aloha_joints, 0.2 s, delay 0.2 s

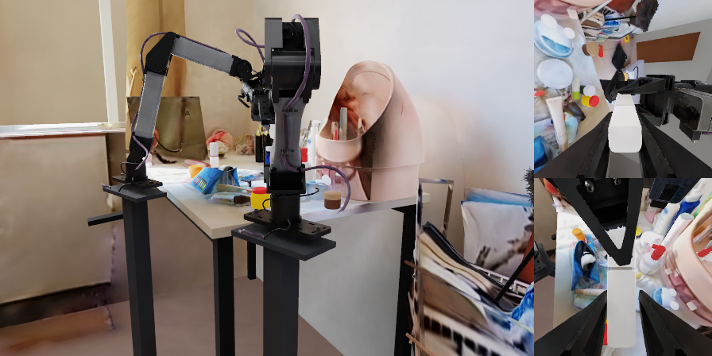R joints 44 50 42 -30 -5 -4, 201 -97 208, 49 60 -63, 77 -64 -1, 39. L joints -38 104 86 -44 61 -24, 231 -57 232, -36 -83 -43, -27 -34 90, 27. Camera -655 -873 305, 71 67 -20, 69 -73 0
[-0.662, 1.820, 1.493, -0.764, 1.070, -0.427, 0.30, 0.762, 0.880, 0.725, -0.524, -0.094, -0.073, 0.43]

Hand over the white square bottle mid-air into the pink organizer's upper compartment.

[-0.661, 1.820, 1.493, -0.760, 1.069, -0.427, 0.16, 0.764, 0.881, 0.725, -0.522, -0.101, -0.070, 0.16]
